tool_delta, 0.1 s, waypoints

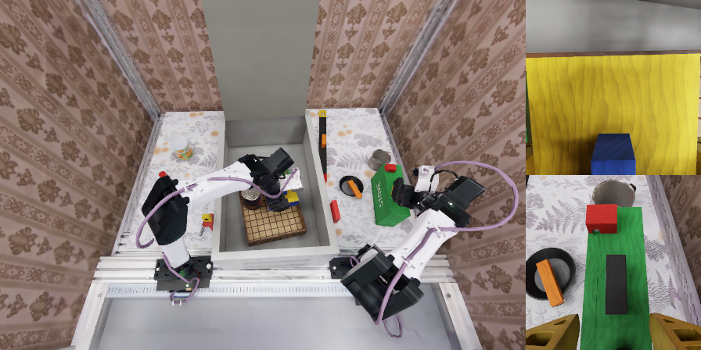R 445 669 321, 8 71 70, 99 1 -12, 44. L 44 739 338, 35 93 7, 21 -1 -98, 74. Camera 845, -3 87 50, 100 3 0

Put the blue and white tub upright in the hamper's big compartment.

R501501500500500500499 L491500523501499501460
